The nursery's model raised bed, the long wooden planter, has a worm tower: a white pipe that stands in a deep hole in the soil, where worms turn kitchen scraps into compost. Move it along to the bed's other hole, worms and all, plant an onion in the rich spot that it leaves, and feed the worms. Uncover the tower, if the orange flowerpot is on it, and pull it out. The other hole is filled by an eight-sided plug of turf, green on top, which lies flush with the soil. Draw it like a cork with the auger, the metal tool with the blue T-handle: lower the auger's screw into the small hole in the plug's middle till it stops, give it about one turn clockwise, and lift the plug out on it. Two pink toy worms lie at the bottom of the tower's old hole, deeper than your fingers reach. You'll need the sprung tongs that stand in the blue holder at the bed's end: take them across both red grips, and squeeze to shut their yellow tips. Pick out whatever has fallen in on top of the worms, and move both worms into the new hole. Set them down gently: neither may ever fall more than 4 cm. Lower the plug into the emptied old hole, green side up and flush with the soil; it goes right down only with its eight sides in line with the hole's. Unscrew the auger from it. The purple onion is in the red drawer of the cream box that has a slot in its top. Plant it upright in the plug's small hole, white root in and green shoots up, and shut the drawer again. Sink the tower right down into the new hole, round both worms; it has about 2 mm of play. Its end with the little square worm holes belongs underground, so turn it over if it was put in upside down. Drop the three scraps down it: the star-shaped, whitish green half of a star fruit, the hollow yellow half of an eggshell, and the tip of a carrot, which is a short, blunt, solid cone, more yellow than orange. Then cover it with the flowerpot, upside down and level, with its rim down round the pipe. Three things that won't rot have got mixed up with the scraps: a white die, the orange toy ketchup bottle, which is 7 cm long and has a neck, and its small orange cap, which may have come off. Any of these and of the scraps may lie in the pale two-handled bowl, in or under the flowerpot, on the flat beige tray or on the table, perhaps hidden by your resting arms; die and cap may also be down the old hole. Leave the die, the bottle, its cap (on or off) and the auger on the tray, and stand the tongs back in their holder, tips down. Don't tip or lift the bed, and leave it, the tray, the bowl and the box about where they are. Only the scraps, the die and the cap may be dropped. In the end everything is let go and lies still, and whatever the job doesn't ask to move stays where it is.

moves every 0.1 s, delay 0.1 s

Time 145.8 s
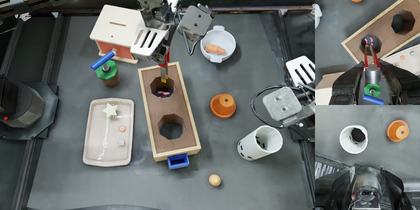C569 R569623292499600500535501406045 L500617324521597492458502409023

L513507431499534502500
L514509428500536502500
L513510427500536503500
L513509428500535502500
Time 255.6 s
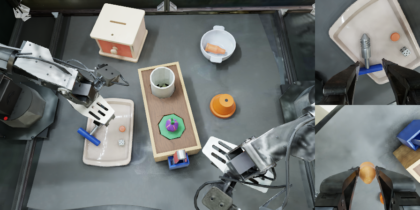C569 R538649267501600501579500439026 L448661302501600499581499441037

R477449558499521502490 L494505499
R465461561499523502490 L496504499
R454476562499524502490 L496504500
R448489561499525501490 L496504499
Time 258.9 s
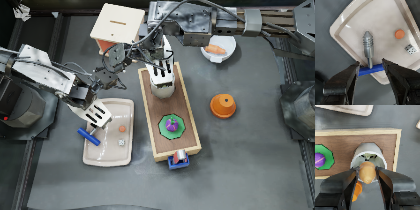C569 R496638324501600501515501401026 L447662302501600500580499440037

R490493502
R495492502
R498493503
R498493503
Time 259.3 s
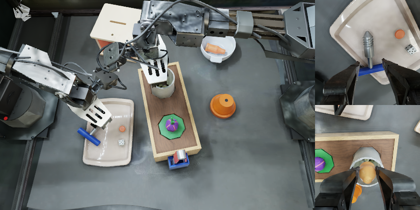C569 R494638325501600501515500401026 L446662302500600500580500440037

R498493502
R498494503
R498493502
R498493502
R499493503
R498493503
R498493503
R498493503
R499494502
R499493502
R498494502
R498493502
R498493503
R503493503 L500507502499498500500
R507493504 L499515503499495500500
R510492503 L499523503500495500500
R510487504500501503490 L500528503500496500500
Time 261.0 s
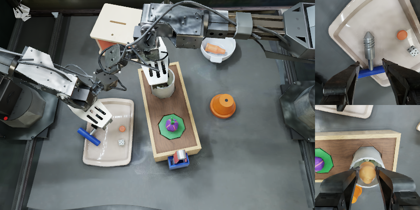C569 R495640325502600500515500401026 L446666302500600499581500441037

R507486505500501503490 L500527502
R504487505500501503490 L500524502
R501487504500500503490 L500514502
R501488505500500503490 L500505502
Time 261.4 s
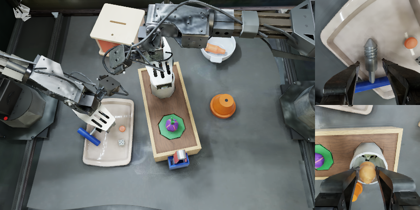C569 R497640324502600500515500401026 L446674302500600499582500443037

R501487504500500503490
R500487505500501503490 L500501502
R500487505500501503490 L499501502
R500486505500501503490 L500500502
R500487504500501503490 L500500502
R500486504500501503490
R501486505500501503490 L500500502
R500486504500500503490
R501486504500500503490
R501486504500501503490
R500487504500501503490 L500500502
R500487505500501503490 L500500502
R501487504500500503490
R500486504500501504490
R500487504500501503490
R500487504500501503490
R501487504
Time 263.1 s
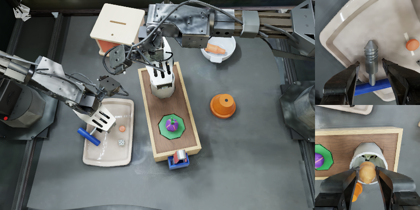C569 R497640324502600500515500401026 L446675302500600499582500443037

R500487504500500503534 L501500501500500500469
R500487504500500503534 L500500501500500500469
R500486505500501503524 L501499500500500499482
R501487503500501503512 L501500500500500499484
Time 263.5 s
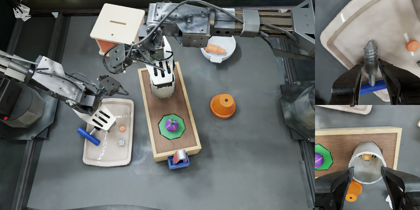C569 R497639325502600500514500401047 L446675302500600499583500444023

R500488503500500503511 L500500500500500500484
R500488503500500503511 L501500500500500500484
R500487503500500503511
R500488503500501503511
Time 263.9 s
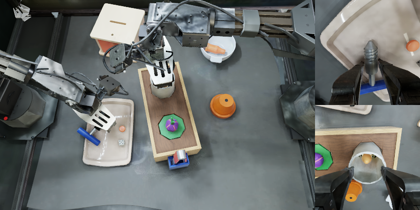C569 R497639325502600500514500401047 L446675302500600499583500444022

R500488503500500503511
R500488503500500503511
R501479503500500503511 L500491499
R501468503500500503511 L500481499
R513469500500500503511 L508480490500489498490
R523473499500499504505 L515483482500479497490
R537486496500499504500 L519490473500473498490
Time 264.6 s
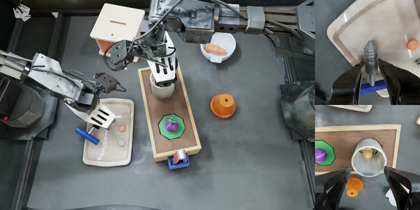C569 R500635324502600500515500401058 L446672302498600500588502453022

R544498494500498503500 L521494468500470498490
R548509493500498503500 L516504475500478499490
R551516492500497502500 L512509483500487499490
R554522490500496502500 L508512490500495498490
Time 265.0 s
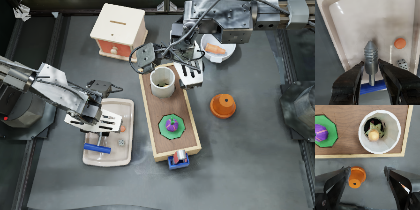C569 R515638322501600500516500401058 L450672294499600500599501484022

R557526489500496502500 L505512493
R558528489500496502500 L504507495
R559530489500496502500 L500503496
R546523492500497501500 L499501496
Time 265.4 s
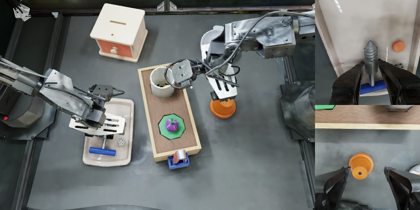C569 R535648318500600500520500402058 L452675293500600499599500489022

R533517494 L499500497
R517509497 L499500497
R507503499 L499501497
R502500499 L499501497
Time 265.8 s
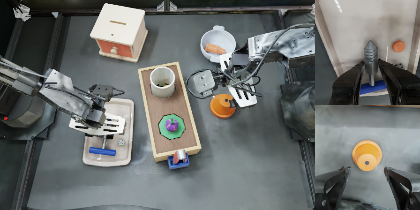C569 R546654316500600500521500402058 L452675293500600499599500489022

L499501496
L499501497
L499501497
L499501497
L499500497
L499501497
L499500496
L498501497
L499501497
L498501497
L499501497
R502506502 L499501497500502500517
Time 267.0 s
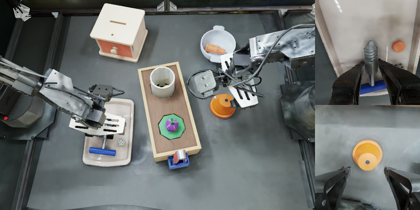C569 R546654316499600500522500402058 L452675293500600499599500489022

R503514504 L499500497500502500517
R503521504 L499500497500502500513
R503528503 L500500496
R501528502 L500493496
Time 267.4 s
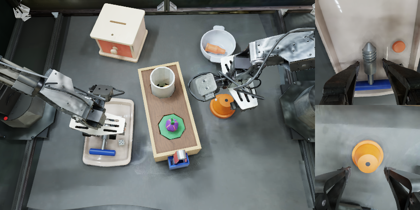C569 R546658316498600500523501403058 L452675293500600499599500489038

R501525503 L499486497
R501516502 L500474496
R502508503 L503464495
R502504502 L505467495
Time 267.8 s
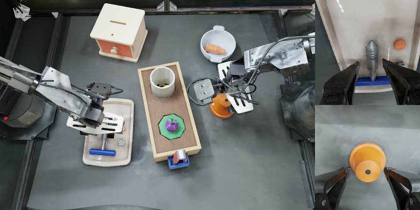C569 R546664316498600500523501403058 L451671293498600500599502489038

R502503502 L504473495
R501503503 L504482495
R502503503 L504488495
R502503502 L503493495
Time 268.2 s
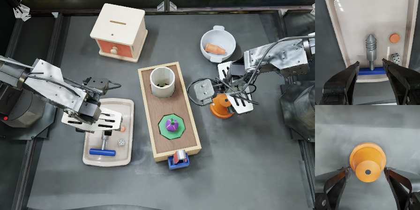C569 R546664316498600500523501403058 L451665293498600500599502489038

R501503503 L504494495
R501503502 L504493495
R502503502 L503493495
R501503502 L504493495
R501503502 L504494495
R501503502 L504494495
R501503503 L504494495
R501503502 L504494495
R501503502 L504494495
R502503502 L504494495
R502503502500500499472 L504494495
R502503502500500499472 L504494495
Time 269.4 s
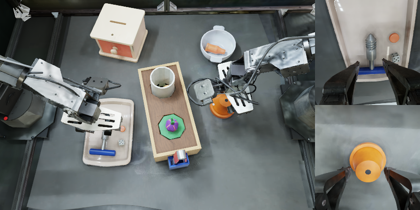C569 R546664316498600500523501403054 L451664293498600500599502489038

R501503502500501499481 L503494495
R501503502500501499481 L503494495
R502503502500501499481 L504494495
R501503503 L504494495
R502503502 L504494495
R502492502 L504494495
R502481502 L504494495
R501467501 L504494495
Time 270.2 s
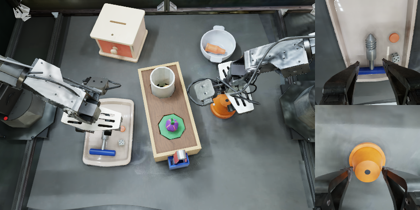C569 R547663316499600500524501403050 L451664293498600500599502489038

R498458500500500500490 L504494495
R504467488500494500490 L503495495
R510479476500488501490 L503494496
R517490459500480501490 L502497498
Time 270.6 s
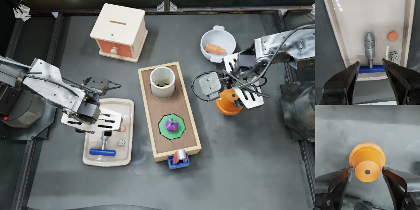C569 R549652314499600500527500404050 L452664292499600500599501488038

R524498450500477500490 L501498499
R527506448500476499490
R528511450500476499490
R526515453500477500490
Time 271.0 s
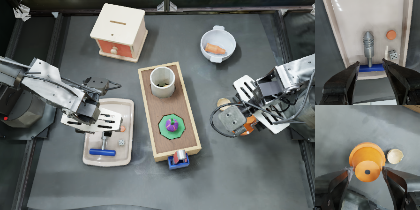C569 R556652296499600500553501415050 L452663292500600499599500488038

R525517455501479500490
R519515465501483500490
R514513474501488499490
R507510487501495498490
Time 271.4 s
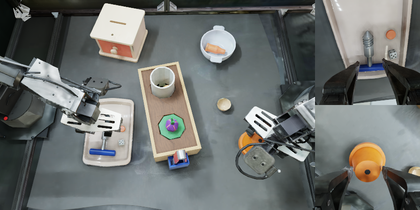C569 R564656281498600499573501432050 L452663292500600499599500487038

R504506495
R501504500
R500503501
R501503500
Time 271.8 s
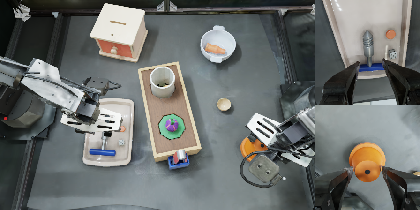C569 R565657279498600499576501435050 L452663292500600499599500487038

R500503501
R500503501
R501504501
R500503501
R500503501
R501503501
R501503501
R501504501
R500503501
R500503501 L504491501500502499520
R500503501 L508482503499503499520
R500503501 L518463506499507497512
R501503501 L525449509499509496500
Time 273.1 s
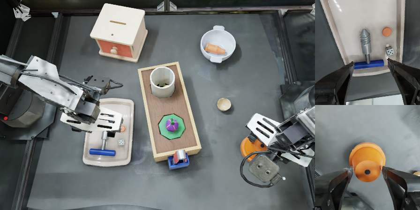C569 R565657279498600499576501435050 L454658291501600499598499482057

R500503500 L533439513500511494500
R500503501 L538436515500513494500
R501503501 L549442518502518492500
R500503501 L558451521504521491500
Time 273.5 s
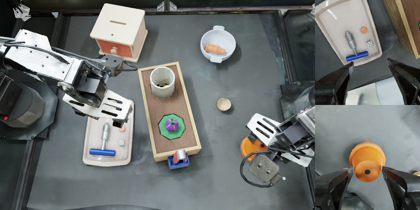C569 R565657279498600499576501435050 L465637294508600498593492465058

R500503501 L566468523506525490500
R501503501 L572479525507528488500
R500503500 L576491526508529488500
R501503501 L579497527509529487500
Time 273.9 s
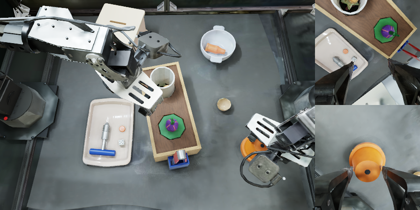C569 R565657279498600499576501435050 L488626300520598499573484434058

R500503501 L578507527509529487500
R501503501 L577511527509530486500
R500503501 L572525526509528487500
R501503501 L567536524509524487500
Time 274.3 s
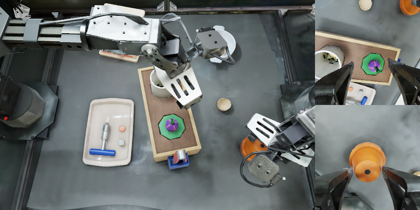C569 R565657279498600500576501435050 L515629307534594499538486409058

R500503501 L556549520508520489500
R500503501 L548556518508517490500
R500503500 L540556515507514492500
R500503501 L535554516507512492500
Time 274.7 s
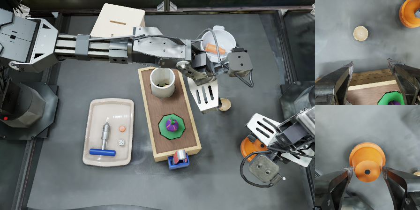C569 R565657279498600500576501435050 L534648312544590499510494401058

R501503500 L526539513505508493500
R501503500 L519525511503504494500
R500503501 L511509509501501496500
R500503501 L507500507
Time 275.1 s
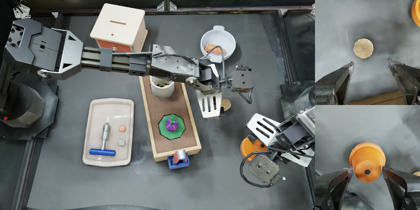C569 R565657279498600500576501434050 L541663314548588499499499400058

R501503501 L505493507
R501503501 L505492507
R501503501 L504493507
R500503501 L504493507
R501503501 L504493506
R500503501 L504493507
R500503501 L504492507
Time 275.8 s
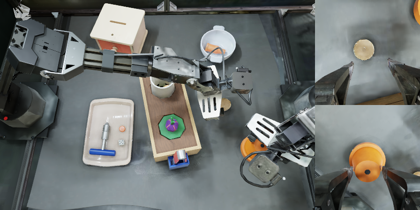C569 R565657279498600500576501434050 L542664314548588499498500400058

R500503500 L504493506
R500503501 L503494504
R500503501 L503495503
R500503501 L503494504
R501503501 L503494504
R500503501 L503494503
R501503501 L502495504
R500503501 L502495504
R500503501 L502496504
R501503501 L502495503
R500503500 L502495503
R500503501 L502495503
R500503501 L502494504
R500503501 L502495503
R500503501 L501495503
R500503500 L501495503
